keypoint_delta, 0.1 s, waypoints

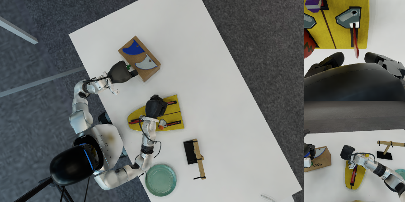R 57 950 22, 56 82 14, -22 -1 98, 35, tips -24 60 122, -25 110 123, -53 48 55. L -106 854 162, 29 96 5, 93 -29 20, 0, tips 20 79 117, 25 96 115, 58 47 55. Camera 1049, 0 100 4, 100 0 0

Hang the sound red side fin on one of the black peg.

R509510502496502502499503493t500499500i500501500 L500500499501500501501500501t500500500
